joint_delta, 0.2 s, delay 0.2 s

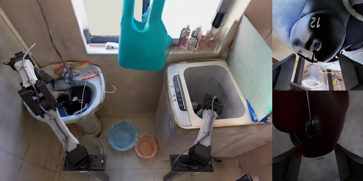R joints -25 177 84 39 -16 -28, 415 -434 455, 63 1 -78, 10 -99 7, 62. L joints 37 136 133 -78 -3 -16, 368 548 883, 9 14 -99, 81 -59 -1, 87. Camera -160 24 1664, 57 -1 -82, 1 -100 1

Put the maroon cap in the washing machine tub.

R500522494438496488463 L500500500500500500499
